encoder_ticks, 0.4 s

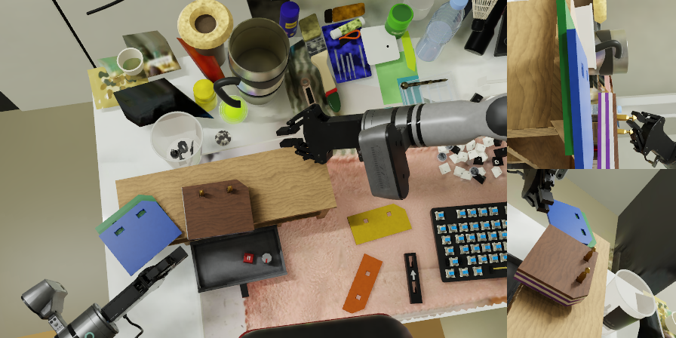R joints 37 78 -127 -76 121 44 -119, 396 -54 174, 23 79 -57, 79 19 58, 15. L joints 159 86 26 60 114 -89 -259, 243 135 136, 56 -83 -5, -2 -8 100, 11. Camera 126 36 989, 27 -4 -96, -14 -99 0
2464,2941,603,1178,3430,2546,698,15,3855,3024,2340,2731,3347,1035,-896,11

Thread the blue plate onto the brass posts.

2464,2941,603,1178,3430,2546,698,16,4057,3140,2315,2722,3231,947,-756,10
